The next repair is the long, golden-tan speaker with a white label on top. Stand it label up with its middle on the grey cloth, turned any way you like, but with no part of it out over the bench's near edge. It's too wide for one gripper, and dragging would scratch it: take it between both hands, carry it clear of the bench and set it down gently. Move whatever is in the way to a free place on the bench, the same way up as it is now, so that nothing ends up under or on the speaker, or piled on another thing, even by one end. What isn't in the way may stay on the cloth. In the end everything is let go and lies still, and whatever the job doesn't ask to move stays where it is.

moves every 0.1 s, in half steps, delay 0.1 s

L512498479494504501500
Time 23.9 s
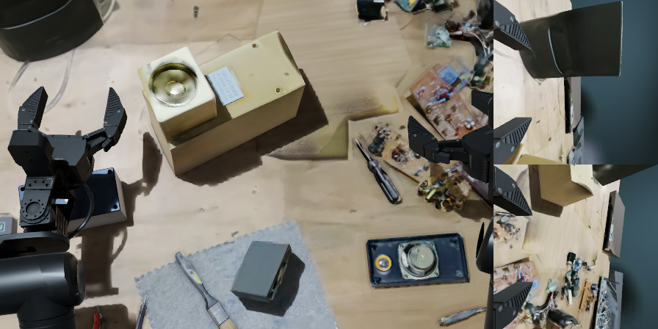C574 R579727341468561572592502539108e590717221 L434727352503526597600498498108e440723204

L524498458486506505500
L541492428477510506494e453490465
L555488409471514507494e445488469
L562486399469516511491
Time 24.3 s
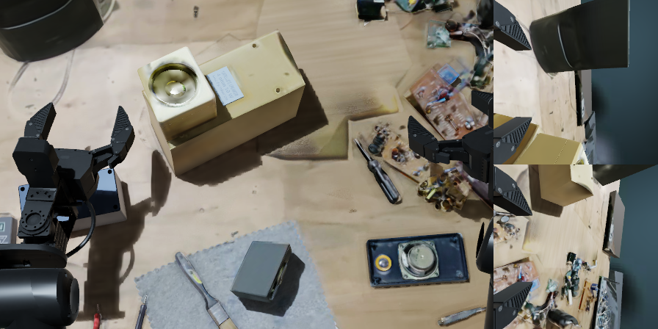C574 R579727341468561572592502539108e590717221 L440727341507539592600500493106e435722201

L565486402469516511493
L569488404469516509493
L571484408473516508500
L573484412475514508495
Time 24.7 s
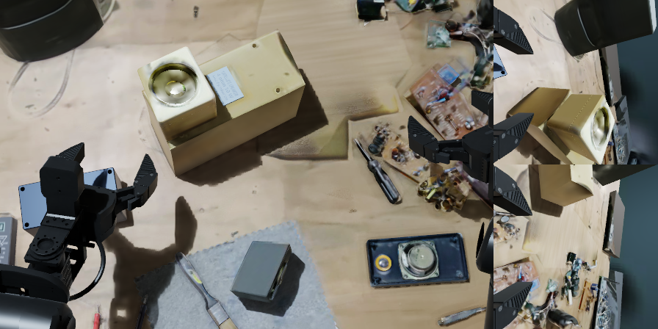C574 R579727341468561572592502539108e590717221 L454727320514561578598502481097e431721202

L531496447481506508500e404462541
L545498424473508510500e402454557
L566498398467510511500e390440560
L586504375459514512500e383426567
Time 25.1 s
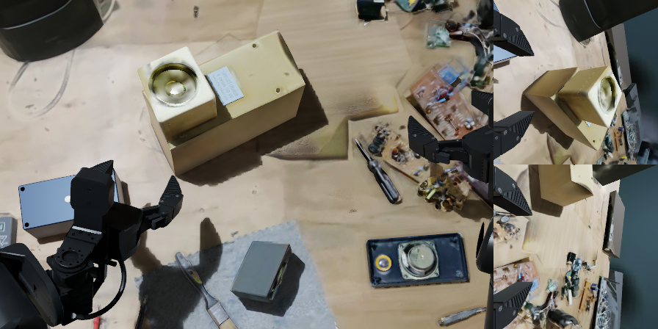C574 R579727341468561572592502539108e590717221 L464727312516567573597503475093e421717207

L596516358453514514500e390420578
L596532350448514517500e382394597
L596546356450514519500e398378619
L592548376460514518500e435374637
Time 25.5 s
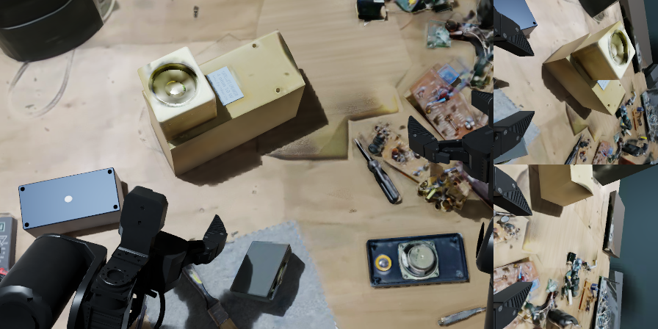C574 R579727341468561572592502539108e590717221 L482726294520580557594500467093e406705220

L592542394468512515500e478384647
L593538404473512514500e520396653
L575532425481510512500e538420626
L553524447489510511500e546444593
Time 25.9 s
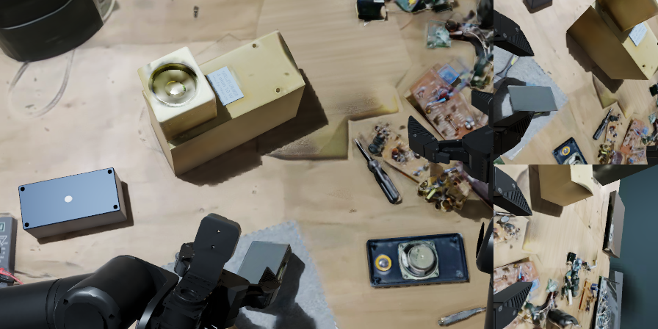C574 R579727341468561572592502539108e590717221 L501732276518591538592498461093e401688243

L522512476495506506500
L504504496
hold
hold
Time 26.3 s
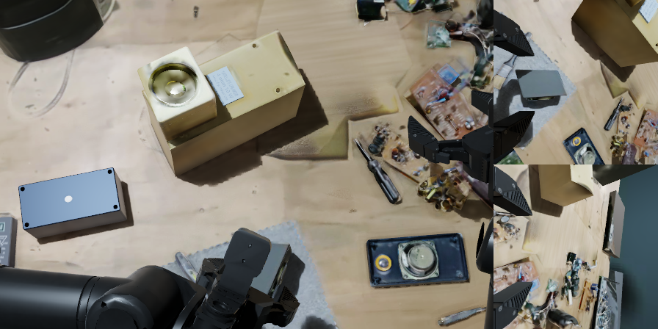C574 R579727341468561572592502539108e590717221 L506734271516592535591500458093e406682253

hold
L503520506
L507540515
L506562517498502502500e507498509
L508574521e511498511
L504560520
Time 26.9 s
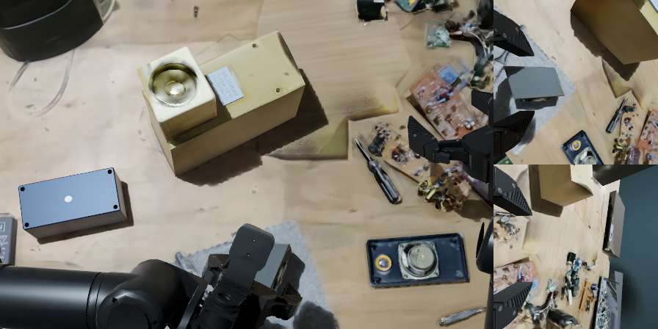C574 R579727341468561572592502539108e590717221 L508743274517592534590499457093e407682253

L503544512
L503526506500502500460
L502518502500502500460
L502508500500500500460e503488510
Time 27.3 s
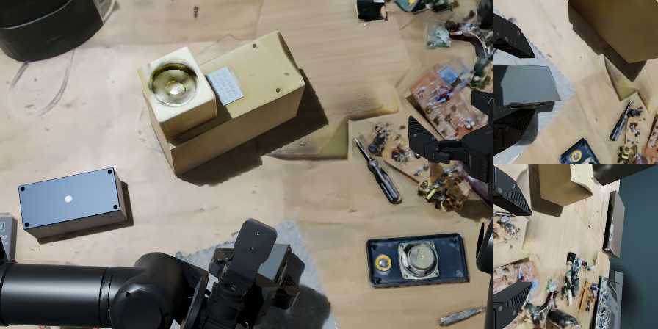C574 R579727341468561572592502539108e590717221 L508751277516592535590500457079e409683254

L500502498498500502460e503482514
L496500500500500502460
L498500500500500500460
L498478500500500500460
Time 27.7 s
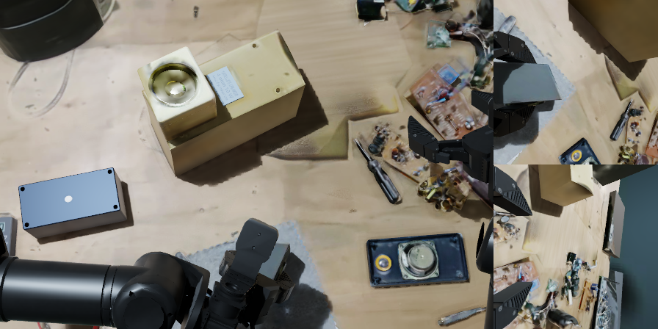C574 R579727341468561572592502539108e590717221 L509751277517593534590500457062e409681256

L498456500e499468516
L500444504502500500460e498458520
L499442506504500500460
L502464502502502500460
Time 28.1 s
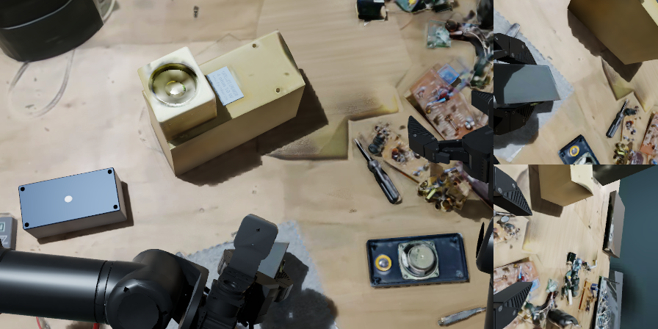C574 R579727341468561572592502539108e590717221 L508744276516593533590500457059e409676258

L504484504502502498460
L502496502
hold
hold
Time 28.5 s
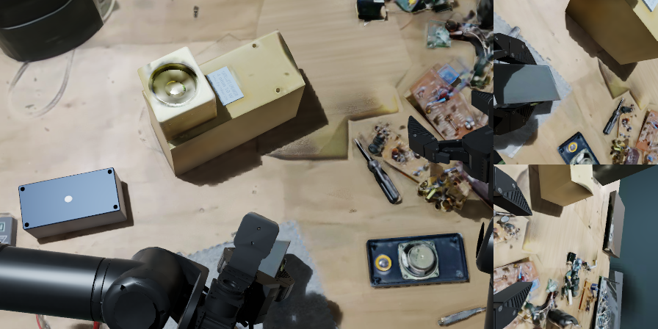C574 R579727341468561572592502539108e590717222 L508740277516593534590500456059e408674259

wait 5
R472492499498488496500 L500474500
R442484501499476494500 L500450500
R411470504499462490500 L485428511502496500490
R397468502497454488500 L466420515502494500490e470426501
R395466502497452488500 L429446529502490500490e437424468
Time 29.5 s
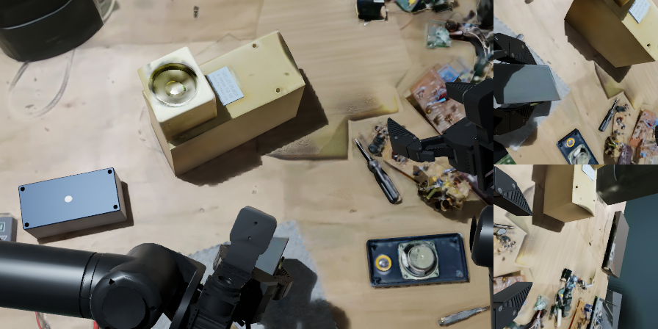C574 R566724341457564564582498557108e597713228 L506730277516593533591500458059e405669258

R397470502495452487500 L396478540504486500490
R399470505495452486500 L380498539500482502490
R403468505497452486500 L382500537500482500490
R403466505497452486500 L383498543500482500490
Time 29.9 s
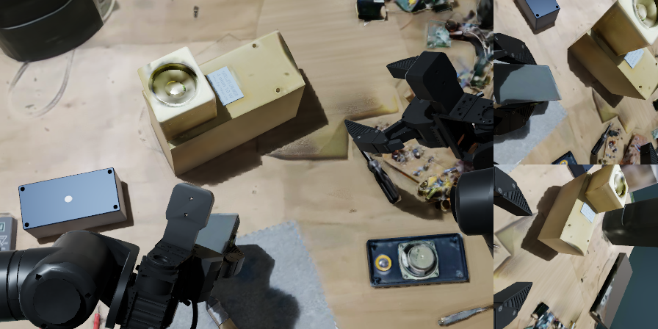C574 R544718341444570544557495582108e605704245 L486725284513593535594500466059e391658246

R405468505497452486500 L383498549500480502490
R405466507499452486500 L390496560500480500490
R407468505499454486500 L393498566500480500490
R405468505497454488500 L398498579502480502490
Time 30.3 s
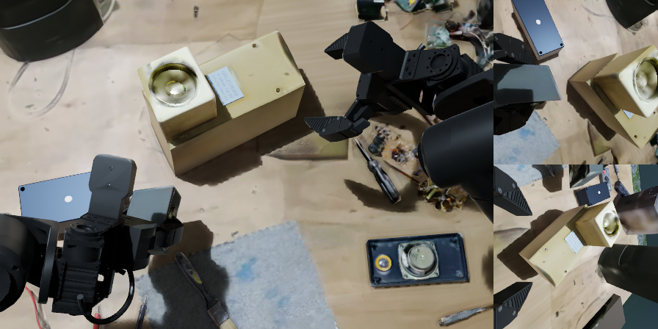C574 R524712341439577521525493597108e604691264 L463725294508593536598500478059e382654231

R401466505497452488500 L404498585502480500490
R399464507497452486500 L411496592500480500490
R399464509497454486500 L414496598500480502490
R397464508499454488500 L428496604500482500490
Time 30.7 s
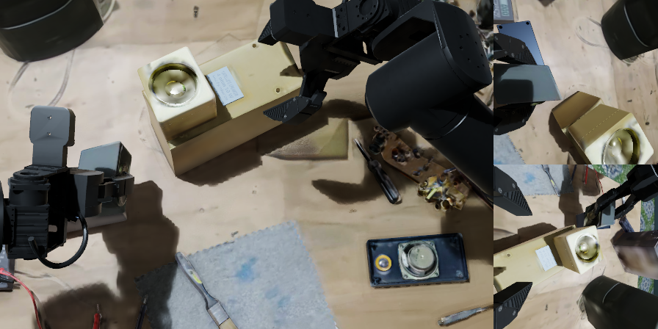C574 R504706341443582497489496599108e592678280 L445725311503593537600500491059e381653229

R397464506499454488500 L432498608500482500490
R411470506497462490500e404416543 L434498608500482500490e527510555
R425474507499470490500e413418530 L432498608500482500490e533512557
R467484511501486492500 L448528585500484498490
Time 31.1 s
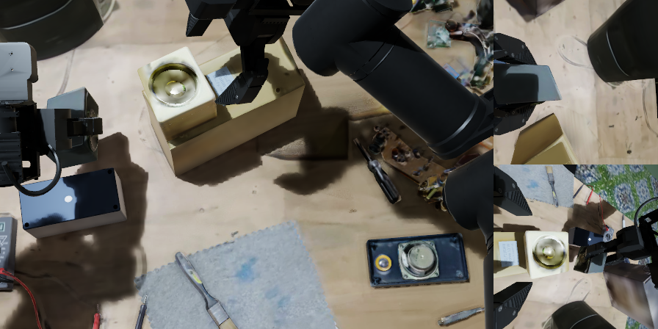C574 R484700341453586479459500591108e573665290 L431724333498593538600501503059e386653239

R490492503 L460556563500488500490
L479580526498494500490
Re512478503 L491586505
Re514474503 L501588494
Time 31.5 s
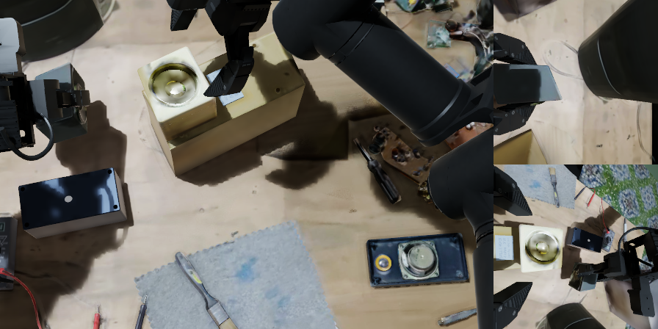C574 R481699341456587477456501590108e568659292 L424735344496592539600500509059e390657246

R507500507 L503586494
R502502502 L500562496
L500542496
Re510484503 L500518500500498500531
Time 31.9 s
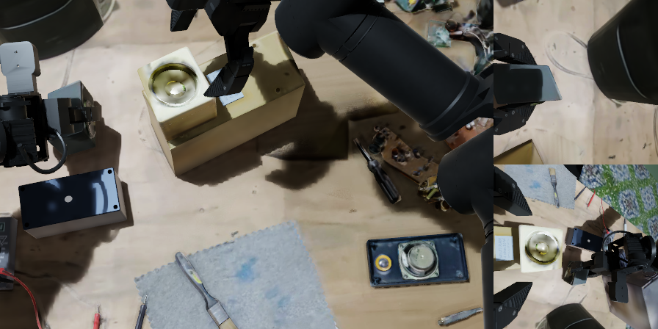C574 R481699342456587477456501590108e569656292 L424749344496592538600500509059e392662246

Re510480503 L500512498498498500531
R505498507 L501510494498500500528
R504500504 L502506496498500500514
L501492490
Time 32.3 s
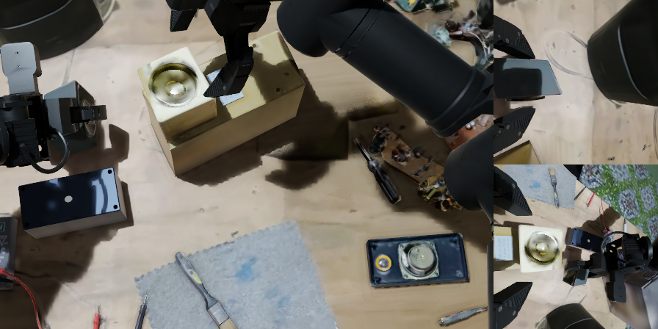C574 R481699342456587477456501590108e570654293 L424750344496592538600500510087e392662247

L501476484
L502454480e484496478
Re508486501 L502442476e480492474
Re508484501 L504452478
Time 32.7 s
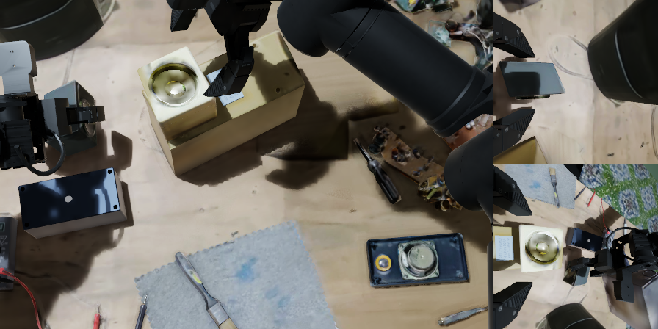C574 R481699341456587477456501590108e570653293 L424743341496593537600500510089e390661244

R504498504 L504462482
L501480490
L500494496
L498504496
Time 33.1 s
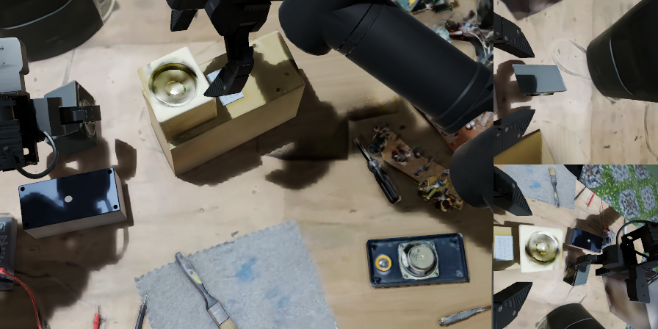C574 R481699342456587477456501590108e571652293 L425736339496592538600500510089e388659241

L498506496
L498506498
L498506498
L498504498
L500504496
L500504496
L500504498
L498504498
L498504498
L498504498
R490520495 L500504498
R483538490500498500500 L500504498
R474562479500494500500 L500504498
R468572479500494500500 L500504498
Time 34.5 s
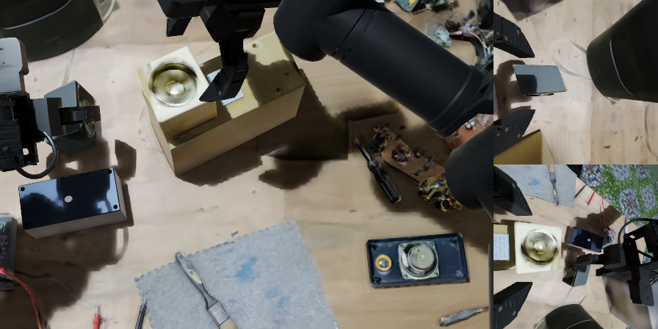C574 R478703341456587478455500589108e569654293 L425736338496593538600500510089e388659241

R474562481 L500504498
R481546486 L500504498
R491528493500500500460
R495518493500498500460
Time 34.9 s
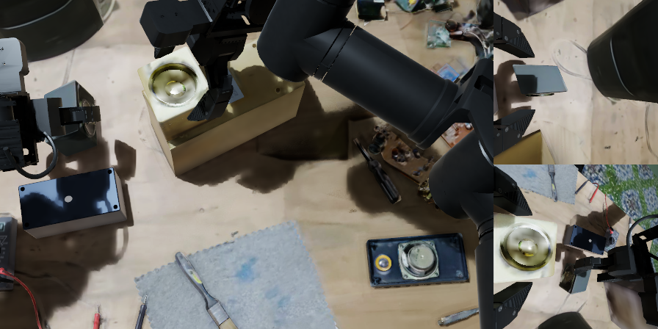C574 R473714338456587477453500588106e566659292 L425736338496593538600500510089e388659241

R496508496500498500460
R498504498498500500460
R498502498498500500460
R498502498500500500460
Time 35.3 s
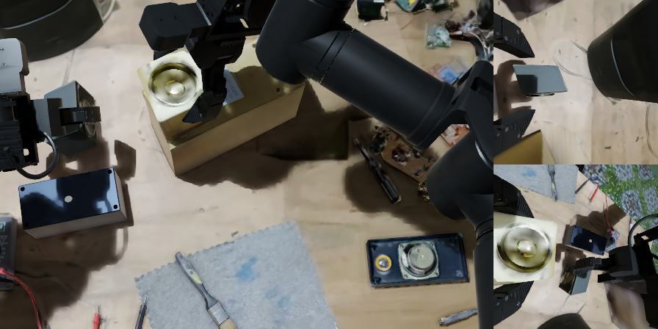C574 R473715338456587476453501588096e566659292 L425736338496593537600500510089e388659241

R498480498
R498460498
R498442498
R498438500
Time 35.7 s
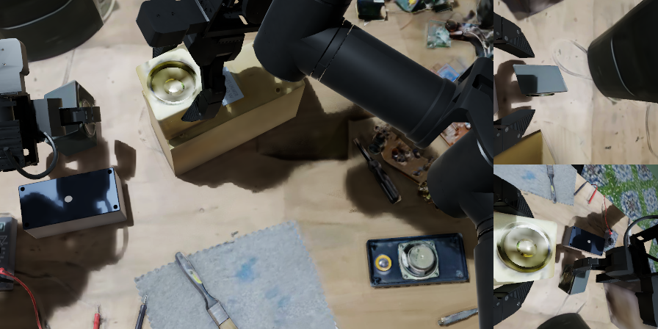C574 R473711337457587476453501588096e566658292 L425736338496593537600500510089e388659241

R500460502
R500482502
R500496500
hold
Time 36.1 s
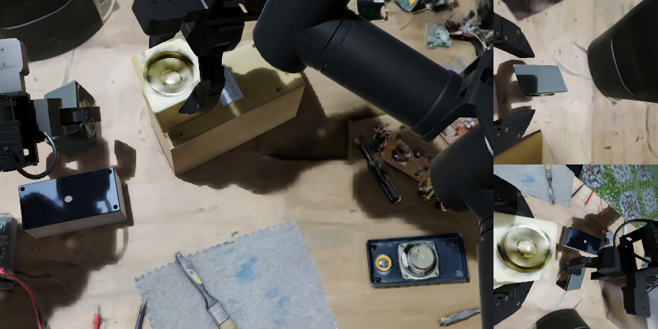C574 R473705337456587476453501588096e567655292 L425736338496593537600500510089e387659241

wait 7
R529500511500506500490 L518504478498496500500
R556500523500510500490 L536508455494492497500
R593502541500518500490 L561512427488490495493
R608502544500522500490 L570514414486486495493
R620502551500526500490 L581516407486486495490
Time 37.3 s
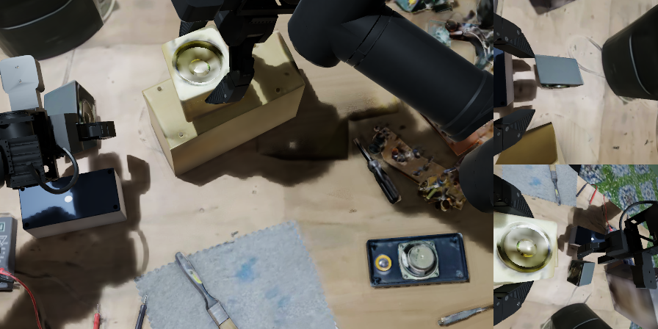C574 R486704343454587480461500592096e576655292 L433738328495595532598499518087e386661239

R618500549500524500490 L579516405486486495493
R620500549500524500490 L581516405486486495492
R620502549500526500490 L579516405486484495494
R620502547500526500490 L583516403487484493492
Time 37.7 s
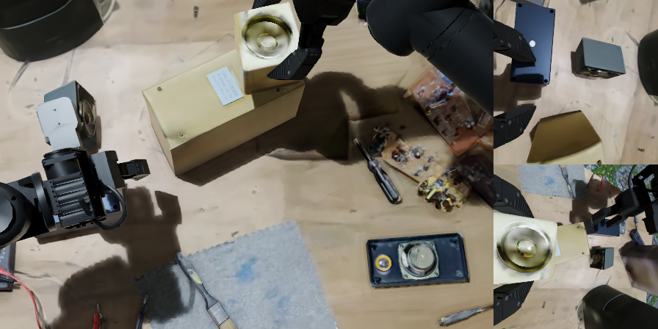C574 R511704353452587489478500598096e592655288 L448741310495597522595498531077e386665236

R618502547500524500490 L583516403487486493494
R620502549500524500490e538508481 L584516401485486493492
R622502550498526500490e532506483 L584514401485486493494
R606520544498522500490 L583514405487486493492
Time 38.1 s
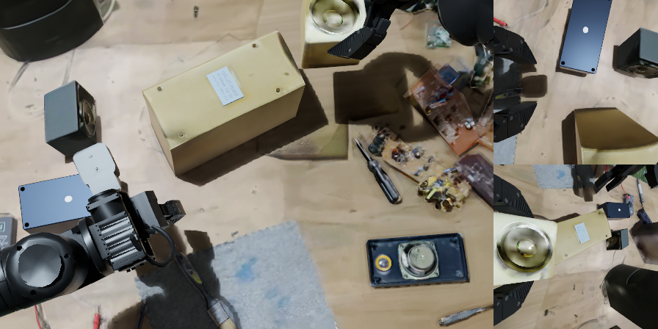C574 R535704363450587497495500600096e601656284 L464744290497599511590498544069e389671239

R597538541500520500490 L581514405486486495494
R558568524500512500490 L582514401484486495492e549518555
R527586509 L579514403487486493494
R502594496 L563510424490490495494
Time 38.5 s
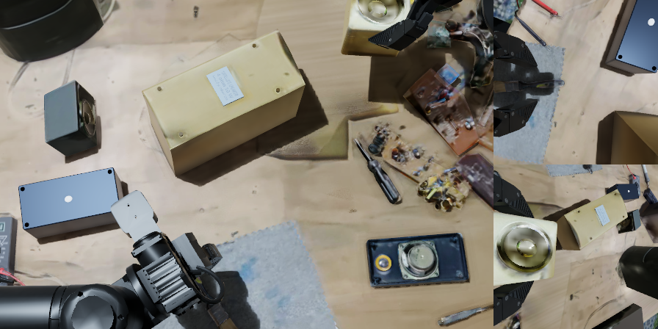C574 R551713370450587503506500600096e605658282 L481747272501600501583499555060e398678246

R500594496 L550508434490492497500e555504551
R501594494 L525502470496496500500e533488537
R501594494 L507500493
R500594496 L500498504
